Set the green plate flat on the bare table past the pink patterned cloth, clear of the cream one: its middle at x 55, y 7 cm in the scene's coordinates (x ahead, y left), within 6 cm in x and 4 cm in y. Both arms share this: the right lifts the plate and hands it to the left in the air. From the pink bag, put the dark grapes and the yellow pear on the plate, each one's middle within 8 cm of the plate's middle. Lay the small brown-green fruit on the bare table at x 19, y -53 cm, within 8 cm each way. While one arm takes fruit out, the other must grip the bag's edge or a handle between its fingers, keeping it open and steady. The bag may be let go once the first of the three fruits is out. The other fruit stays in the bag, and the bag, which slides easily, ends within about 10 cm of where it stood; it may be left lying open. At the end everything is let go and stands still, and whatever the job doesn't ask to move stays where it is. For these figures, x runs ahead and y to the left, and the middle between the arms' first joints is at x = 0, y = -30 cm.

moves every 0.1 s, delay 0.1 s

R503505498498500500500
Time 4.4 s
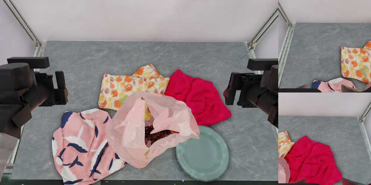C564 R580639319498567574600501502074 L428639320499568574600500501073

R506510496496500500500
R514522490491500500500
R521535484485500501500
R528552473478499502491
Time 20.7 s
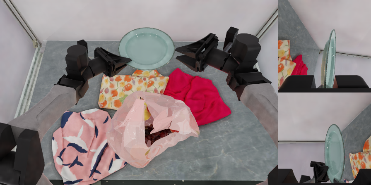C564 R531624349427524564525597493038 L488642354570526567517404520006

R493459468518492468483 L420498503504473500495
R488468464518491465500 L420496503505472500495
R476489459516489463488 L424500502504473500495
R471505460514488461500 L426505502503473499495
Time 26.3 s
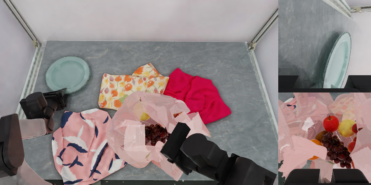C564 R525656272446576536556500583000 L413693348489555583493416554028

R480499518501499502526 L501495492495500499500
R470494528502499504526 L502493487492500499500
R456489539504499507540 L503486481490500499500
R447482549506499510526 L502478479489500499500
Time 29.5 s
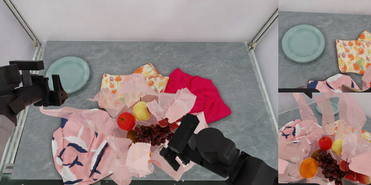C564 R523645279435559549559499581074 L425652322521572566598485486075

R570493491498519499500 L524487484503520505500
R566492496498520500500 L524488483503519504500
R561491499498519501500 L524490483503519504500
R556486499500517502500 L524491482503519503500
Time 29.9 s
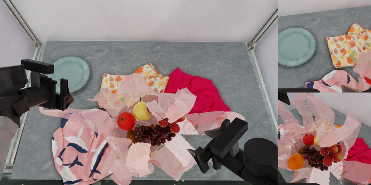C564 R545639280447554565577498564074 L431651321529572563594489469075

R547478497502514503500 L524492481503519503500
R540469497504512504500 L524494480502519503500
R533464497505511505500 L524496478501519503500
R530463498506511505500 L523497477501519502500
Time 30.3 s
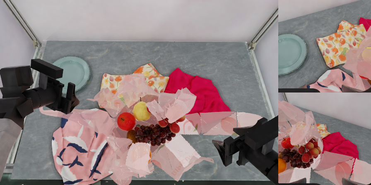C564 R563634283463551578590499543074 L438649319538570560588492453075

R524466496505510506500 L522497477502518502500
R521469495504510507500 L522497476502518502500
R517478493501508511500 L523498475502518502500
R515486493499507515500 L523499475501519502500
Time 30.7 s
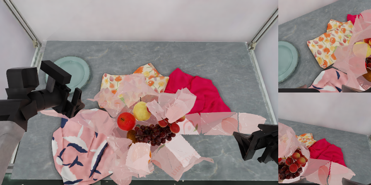C564 R574623285476543587597500526074 L444648317546569555580495440075

R511495490497504520500 L521500474501518502500
R505499488496501524500 L520500474501518501500
R500499487497499526500 L519500475501517501500
R496497488499497526500 L517499476501516501500
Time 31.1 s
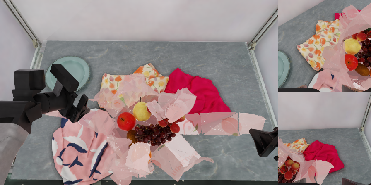C564 R585624284483543589598518510074 L450648313554568549569497428075

R491494490501496521500 L514500478501513501500
R488491491502495517500 L510499479501510501500
R486489493503495510500 L507500481500507501500
R488488495503496506500 L504499483499505501500
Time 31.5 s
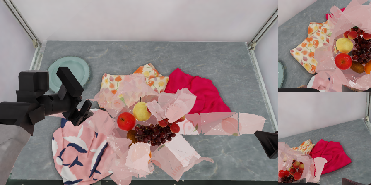C564 R587626283476541588592537507074 L453648311559567545562499421075

R489489496503497503500 L503500484499504501500
R492489496503498502500 L503500485499504501500
R493490497502499502500 L503500485499503501500
R494490497 L503500485498503501500
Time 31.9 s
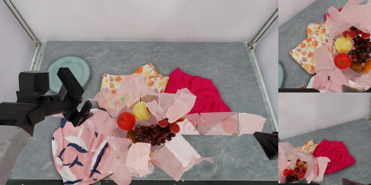C564 R585625282473540588591540510074 L454648311559567544560500420075

R495492498 L502500487498503500500
R497495498 L501500492
R498498498 L500501496
hold
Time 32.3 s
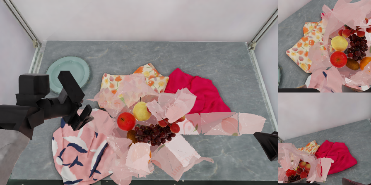C564 R584623282472538588591541511074 L454648307560568542558499419075

hold
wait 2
R500501503
R499503506
R498507514
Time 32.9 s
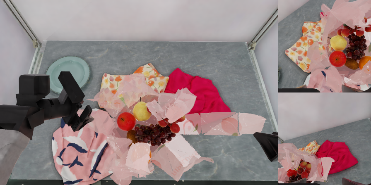C564 R584623281471538588590542511074 L454648307561568541558498418075

R499511521
R500516526500503499500
R504516530500505499500
R508513528500507498500
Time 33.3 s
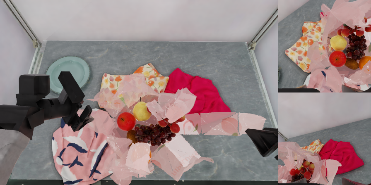C564 R579625285466538586589543516074 L454648307561568541558498418075

R510509525501507498500
R511507518501507498460
R510507513501506499460
R508508510500505499460
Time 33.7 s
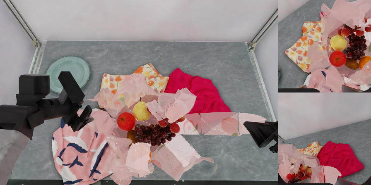C564 R580626290469538587590542514049 L454648307561568541558498418075

R506509508499503499462
R505509507499502499483
R504510506
R503508505
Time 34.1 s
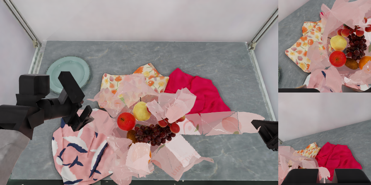C564 R581626291471538588590541512001 L454648307561568541558498418075

R502505503
R502503500
R503501497
R506501493 L506501498501499501500
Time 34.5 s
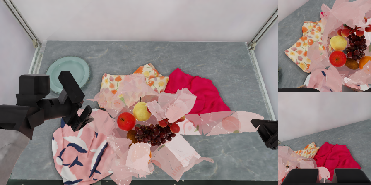C564 R581628292472538588591541511001 L454648307561568541558498418075

R507501490 L511502495500499502500
R508501486 L524504490500499504500
R504500483500497501499 L532505489501497506500
R500498485500496501499 L540509485501495508500
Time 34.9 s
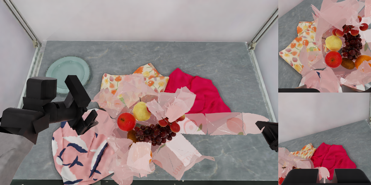C564 R585628290476538589591540507001 L460650303561569538554498416075

R497495487501495501499 L543510485501492509500
R494493491501494500499 L545510487501490509500
R494491493502495500499 L545510490502488509500
R493489495502496499499 L545511491502486509500
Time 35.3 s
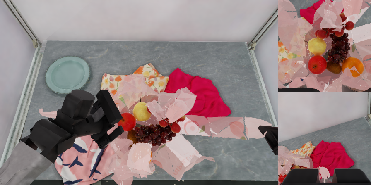C564 R587630288475539588591541507001 L478653293558574534549501413075

R494489495502497500499 L546515492501486510500
R495490496502497500499 L544512495502486509500
R495490496502497500499 L543504499504487506500
R496491497 L534495505506488503500
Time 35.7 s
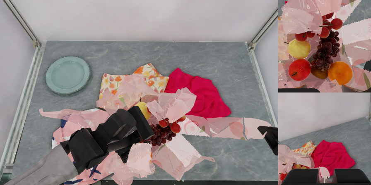C564 R586629287473539588591541509001 L492660284547582532550505413075

R497495498 L527493508506489501500
R499498499 L516493511505490500500
L510493512504492499500
L508493511504494499500
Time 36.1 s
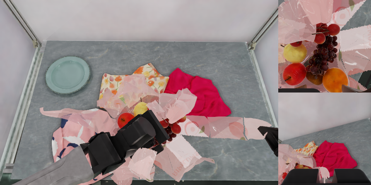C564 R585628287472538588590541511001 L499661283543583536554508416075

L508493511504495499500
L508493510504495499500
L508493510504496499500
L507494508503497499500
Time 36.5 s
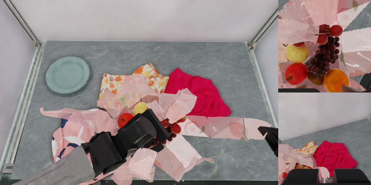C564 R585628287472538588590541511001 L499660284542582538556509418075

L505496505
L503499502
hold
hold
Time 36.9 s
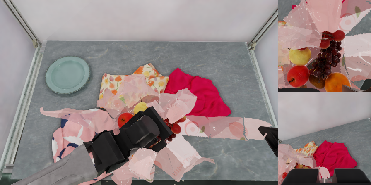C564 R585628287472538588590541511001 L501659285542581541558511420075

hold
hold
L504504501501498500500
L508507503502496500500
L518515507504491499500
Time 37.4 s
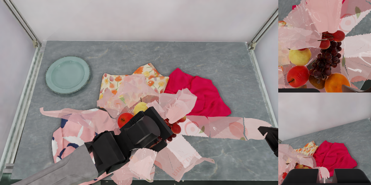C564 R585628287472538588590541511001 L501659285541581542559511420075

L526521511506487499500
L532525514508483499500
L535525517510480498500
L532522521510481496500
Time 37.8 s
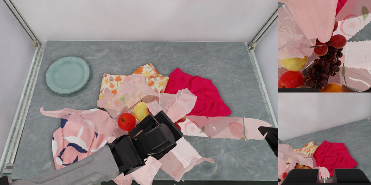C564 R585628287472538588590541511001 L509668287534580549566516427075

L527519523509483495500
L518517524507488495500
L513518523505492496500
L509516520503496497500
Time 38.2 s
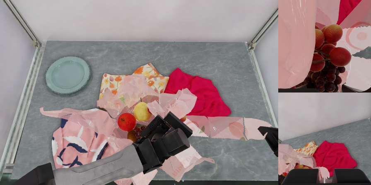C564 R585628287472538588590541511001 L518677292528576559576520438075

L506515518502497497500
L503511515
L500508513
L498506509
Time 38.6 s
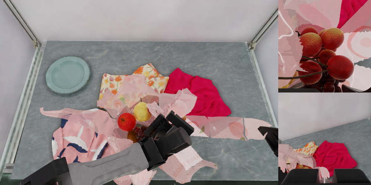C564 R585628287472538588590541511001 L521681295529574561577519440075

L496505506
L494505505
L493506505
L493506505
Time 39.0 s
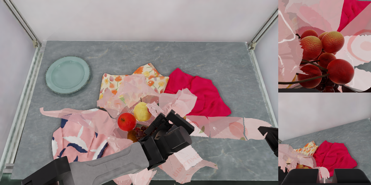C564 R585628287472538588590541511001 L522681296530573562578519440075

L493506503
L494506501
L496505498
L496505498
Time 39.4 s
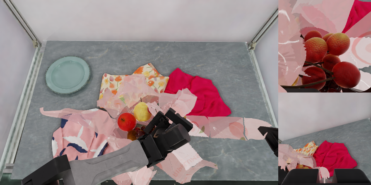C564 R585628287472538588590541511001 L521681298529573562579518442075

L497505498
L498504498
L499502499
hold
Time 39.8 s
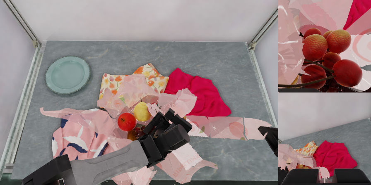C564 R585628287472538588590541511001 L520682297528573562579519441075

hold
hold
L500500499500501500460
L500500499500501500460
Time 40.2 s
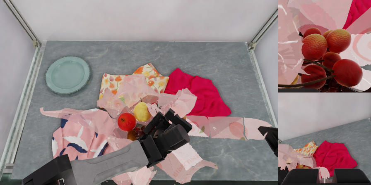C564 R585628287472538588590541511001 L520682297528573562578520441068

L500500499500500500460
L500499499500500500460
L500499499500500500460
L500499499499500500460
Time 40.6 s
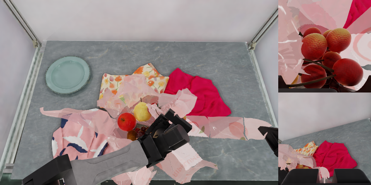C564 R585628287472538588590541511001 L520682297528573562578520441054

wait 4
L500498499500502501490
L499496498501503502490
L498492497502507504490
L497489495502510505490
L496483493503514507490
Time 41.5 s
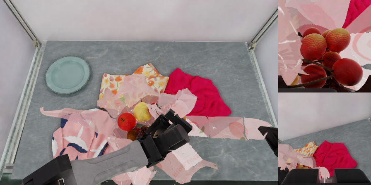C564 R585628287472538588590541511001 L520682297529574561576521439054

L494478491504517508490
L492472491504518508490
L491468492504518507490
L490464493504516506490
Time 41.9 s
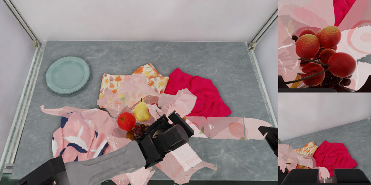C564 R585628287472538588591541511001 L518679296531575558566527430054

L489462494504515506490
L488459497503512505490
L488454499503510503490
L488446502503507501490
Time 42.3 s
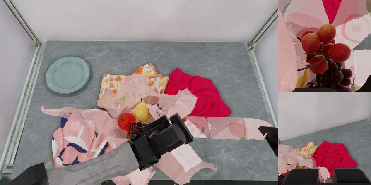C564 R585628287472538588591541511001 L514673294532577555553533422054

L485440506504503499490
L480437511504498497490
L475438514504494496490
L465445520503490496490
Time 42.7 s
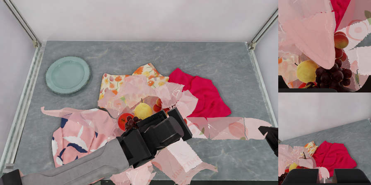C564 R585628287472538588591541511001 L510660296532578554551534421054

L457452525501487496490
L448461533500483494490
L444466537500481493490
L441471539500480491490
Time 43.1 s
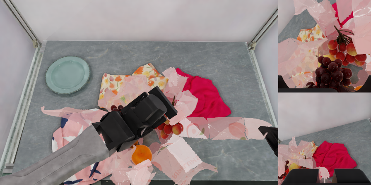C564 R585628287472538588591541511001 L495650306525577558564532430054

L442472539500480490490
L442476540501481489490
L442480540501481488490
L442485541502482488490
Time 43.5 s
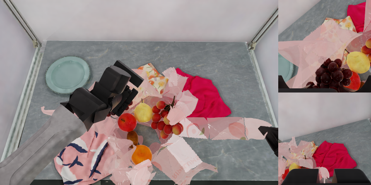C564 R585628287472538588591541511001 L473648320513579560581526448054

L442487543503482489490
L443490546503483490490
L444495551503483490490
L444500553503483491490
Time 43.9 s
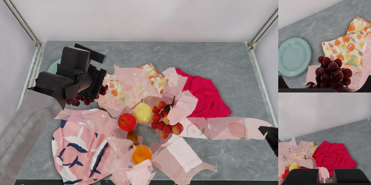C564 R585628287472538588591541511001 L450648332505580560594517469054

L444501553503484491490
L447501555504484492490
L449501557505485492490
L454506557505486493490
